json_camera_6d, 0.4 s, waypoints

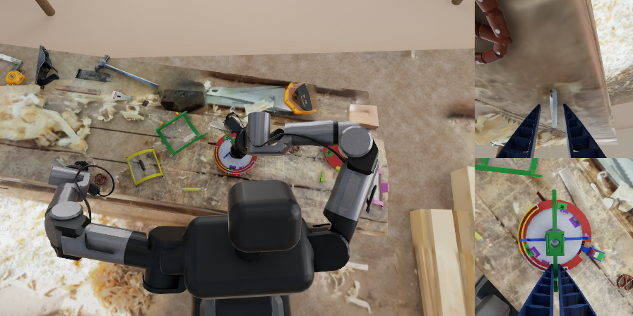R 18 -33 1163, -18 10 98, 73 -65 21, 5. L -683 60 1294, -41 -2 91, -58 78 -24, 29. Camera 1271, 1 -30 -95
{"right": {"position": [0.018, -0.033, 1.163], "rotation": [-0.655, -0.754, -0.040, 0.733, -0.648, 0.205], "gripper": 0.005}, "left": {"position": [-0.683, 0.060, 1.294], "rotation": [0.701, 0.629, 0.336, -0.580, 0.777, -0.243], "gripper": 0.029}}

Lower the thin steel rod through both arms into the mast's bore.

{"right": {"position": [0.018, -0.033, 1.163], "rotation": [-0.655, -0.754, -0.042, 0.733, -0.649, 0.205], "gripper": 0.000}, "left": {"position": [-0.685, 0.062, 1.296], "rotation": [0.701, 0.630, 0.335, -0.580, 0.777, -0.245], "gripper": 0.030}}
